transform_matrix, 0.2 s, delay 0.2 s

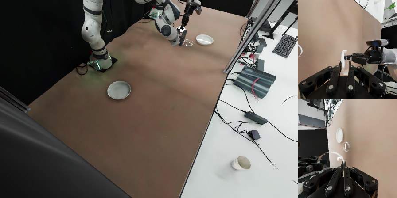R 479 -39 182, -1 82 -58, 0 -58 -82, 4. L 482 14 247, 1 -61 -79, -1 -79 61, 26. Camera 837 -1133 863, -28 48 -83, 85 52 1
right matrix: 1.000 0.004 -0.012 0.479 0.012 -0.579 0.816 -0.039 -0.003 -0.816 -0.579 0.182; gripper: 0.004
left matrix: 1.000 -0.008 0.012 0.482 0.001 -0.792 -0.610 0.014 0.014 0.610 -0.792 0.247; gripper: 0.026

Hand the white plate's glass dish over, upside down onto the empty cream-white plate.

right matrix: 1.000 0.006 -0.015 0.478 0.016 -0.577 0.817 -0.037 -0.004 -0.817 -0.577 0.182; gripper: 0.000
left matrix: 1.000 0.005 0.005 0.482 0.007 -0.792 -0.611 0.012 0.001 0.611 -0.792 0.246; gripper: 0.000
